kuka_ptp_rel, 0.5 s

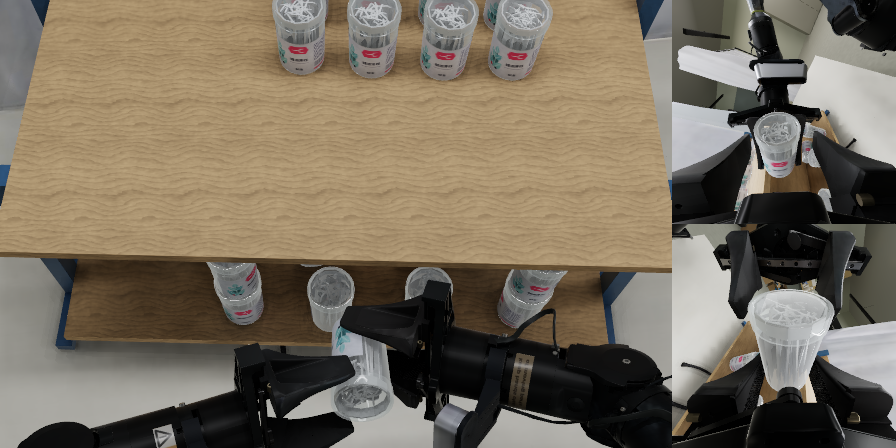R joints 24 77 -39 -72 -48 -17, 248 -13 284, 33 93 -19, 38 6 92, 47. L joints -29 68 -34 73 -46 9, 191 11 302, 28 -95 -14, -38 2 -92, 65. Camera 5 20 989, 45 -2 -89, -5 -100 0

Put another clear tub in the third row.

R: GRIP(2.8)
L: PTP_REL {A1 -2.63, A2 2.99, A3 -0.89, A4 -4.66, A5 1.20, A6 4.40}
L: GRIP(66.6)
